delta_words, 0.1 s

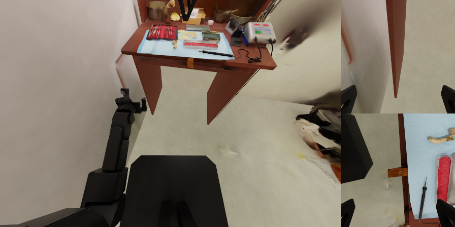R 57 95 427, 0 100 0, 24 0 97, 99. L -194 425 342, 3 34 94, 100 1 -3, 100. Base. Camera 254, 1 87 50, 100 -1 0

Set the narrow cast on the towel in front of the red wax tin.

R right 0 tipaway 0 L close 1 B510497502
